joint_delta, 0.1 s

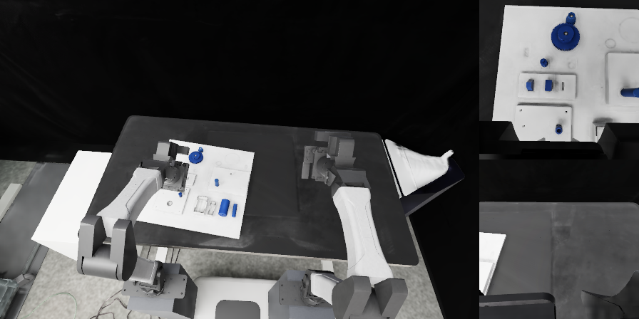R joints -1 72 70 -42 -1 0, 332 -250 207, 72 1 -69, 1 -100 -1, 72. L joints -5 84 59 -39 0 0, 306 221 80, 44 -5 -90, -10 -99 0, 37. Camera -118 -5 913, 56 1 -83, 5 -100 3

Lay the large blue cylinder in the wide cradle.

L422507556407472432511
